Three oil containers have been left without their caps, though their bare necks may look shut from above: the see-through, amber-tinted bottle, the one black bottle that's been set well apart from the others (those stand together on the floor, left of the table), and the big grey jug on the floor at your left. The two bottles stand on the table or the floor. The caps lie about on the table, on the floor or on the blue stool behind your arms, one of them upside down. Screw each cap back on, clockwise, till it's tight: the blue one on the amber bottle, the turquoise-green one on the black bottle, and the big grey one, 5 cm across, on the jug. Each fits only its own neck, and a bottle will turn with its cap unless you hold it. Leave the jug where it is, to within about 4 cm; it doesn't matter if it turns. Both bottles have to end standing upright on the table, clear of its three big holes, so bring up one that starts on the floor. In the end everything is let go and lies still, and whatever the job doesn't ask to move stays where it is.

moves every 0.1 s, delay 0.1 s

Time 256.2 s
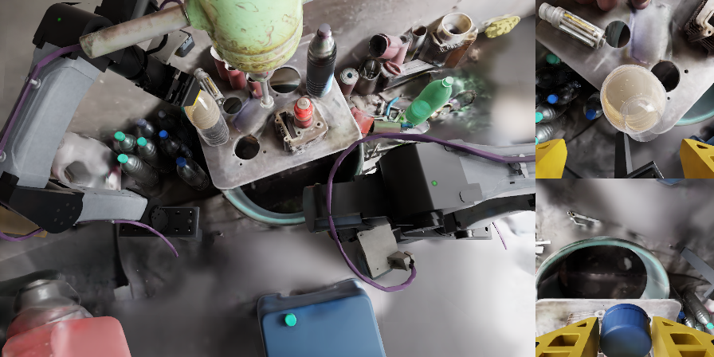C573 R520645271484599501412486455029 L439643340522594525586493449069

L504499502521513476500
L505498504524512476500
L506497505526511476500
L506494506527511476500
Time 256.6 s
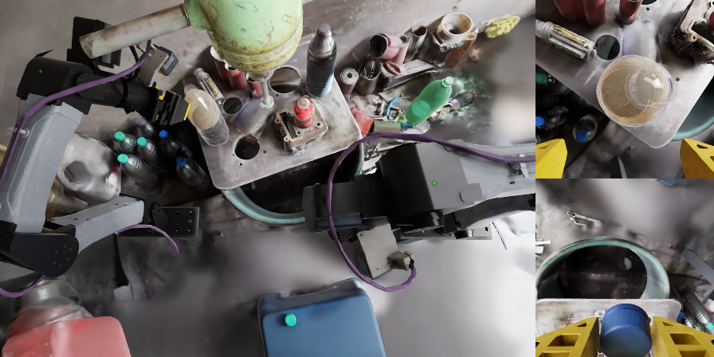C573 R520645271484599501412486455029 L436647337538586534582486444069

L507492508527510478510
L508491509526510480510
L509490509525509482515
L507490509524509482511
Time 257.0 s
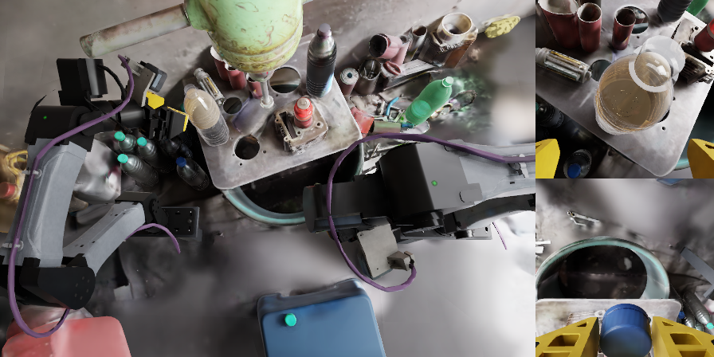C573 R520645271484599501412486455029 L435652336555568549577482439081

L505491508524509481509
L503493507525509481500
L503496504526511480500
L503496502528513480500
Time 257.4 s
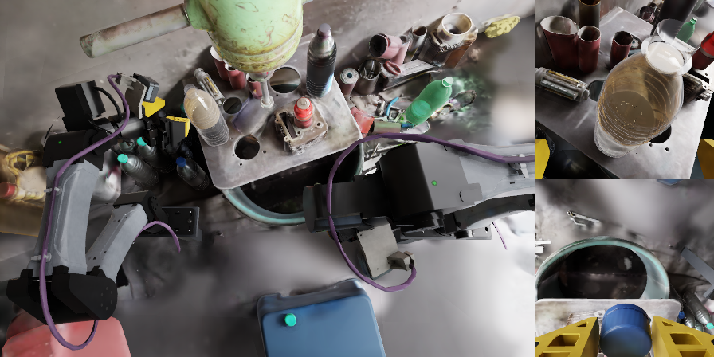C573 R520645271484599501412486455029 L433657336565551557573479435092

L503496501530516482500
L503495499531517485500
L504488499528515491500
L504489499526515494500
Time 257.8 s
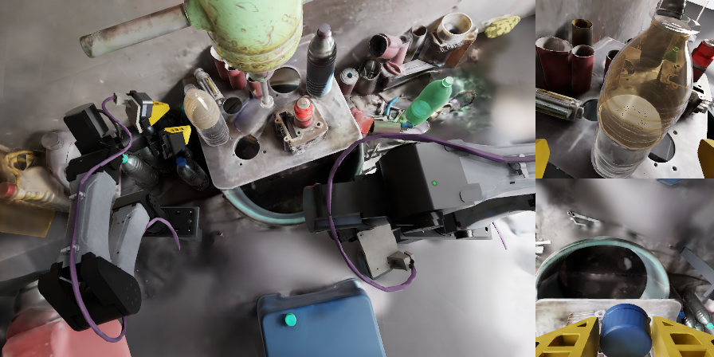C573 R520645271484599501412486455029 L432663336575528560566479428092

L504491500523514497500
L502498500520512497500
L501497499517510498500
L501495500516508500500
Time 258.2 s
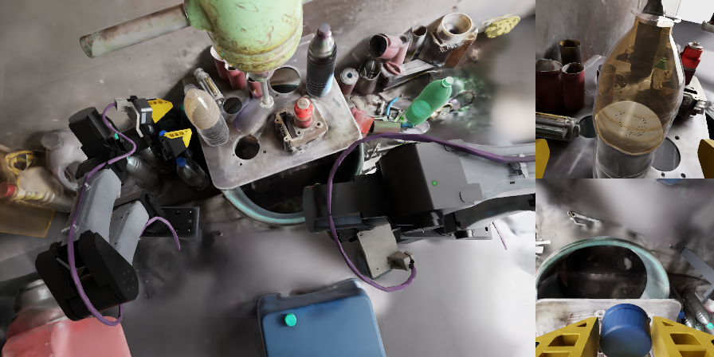C573 R520645271484599501412486455029 L433664337581517556558487420092

L501495500516508501500
L501499500514507501500
L501503499512507500500
L501502499512507500500
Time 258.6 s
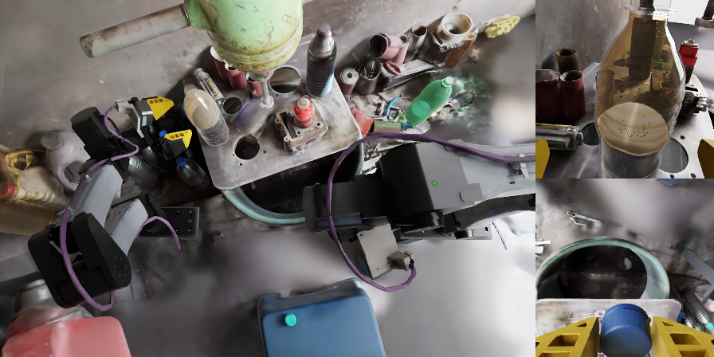C573 R520645271484599501412486455029 L433665338584513553554493416092

L501498498511506500500
L501495498510505500500
L501494497509504500500
L501494496507503500500
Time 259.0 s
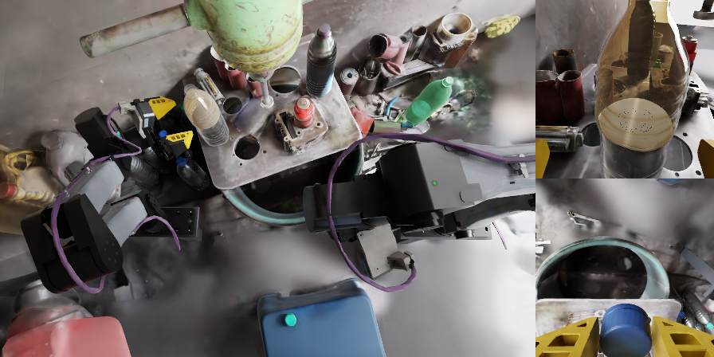C573 R520645271484599501412486455029 L433667338585511551552496415092

L501496496505503499500
L501496496504503499500
L500497496504503499500
L500498498
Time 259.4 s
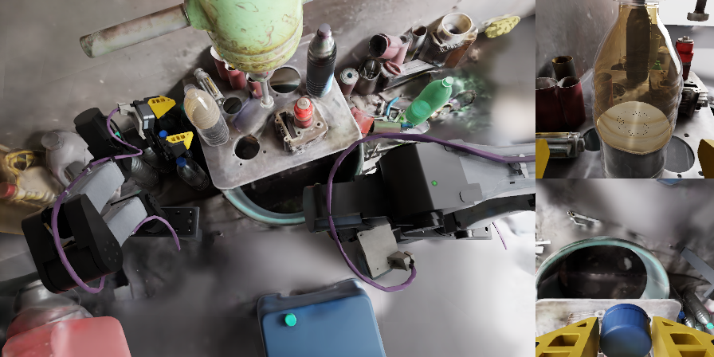C573 R520645271484599501412486455029 L433666338586509550550500414092

hold
hold
hold
hold
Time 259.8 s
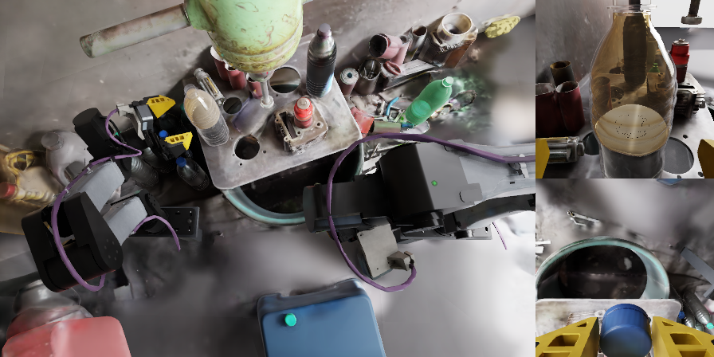C573 R520645271484599501412486455029 L433665338587508549549502413092

hold
L500501503501499501500
L501500505504499503500
L504502507504500503500
L507503508504500502500
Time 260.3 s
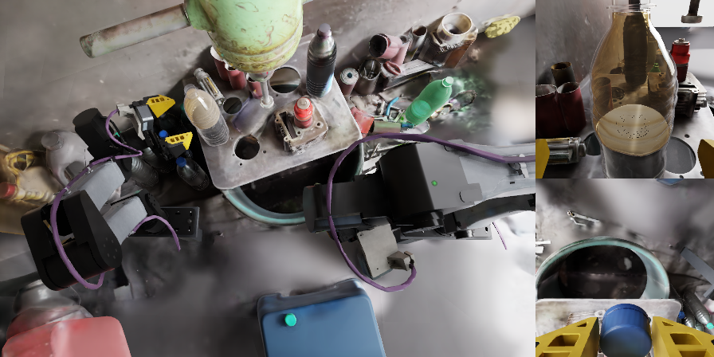C573 R520645271484599501412486455029 L433665338587507549549504413092

L510506509502501502500
L511507511
L510505513502499501500
L510504512502499501500
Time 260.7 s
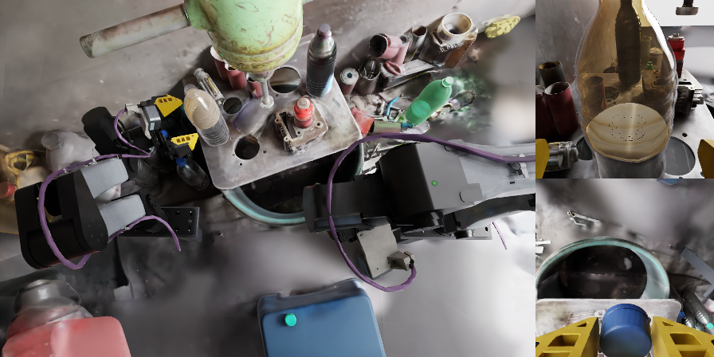C573 R520645271484599501412486455029 L437669339589507544544504410092

L509502512502498501500
L508499512503497501500
L508499512502496501500
L508500512501495500500
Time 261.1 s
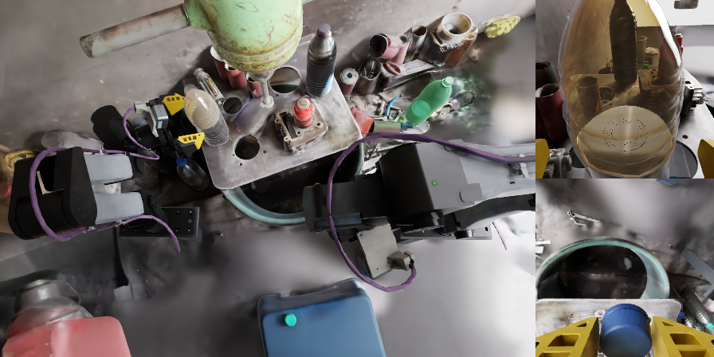C573 R520645271484599501412486455029 L440671340591507542542505409092

L509499513501495500500
L509499513501494500500
L510498514501494500500
L509498514501494500500
